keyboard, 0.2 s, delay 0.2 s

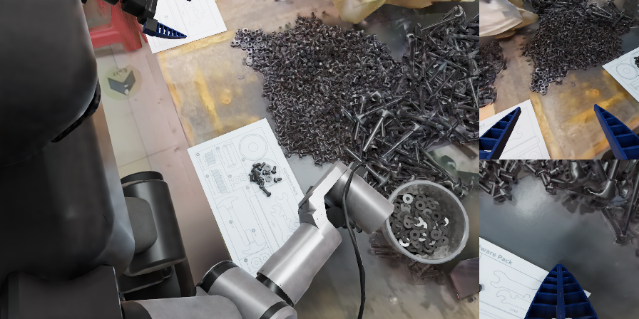R 207 911 166, 8 99 11, 81 0 -58, 0. L -137 766 613, 81 58 -6, -7 1 -100, 102. Camera 947, 0 95 31, 100 0 0

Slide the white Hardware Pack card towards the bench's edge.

R> f7 s1
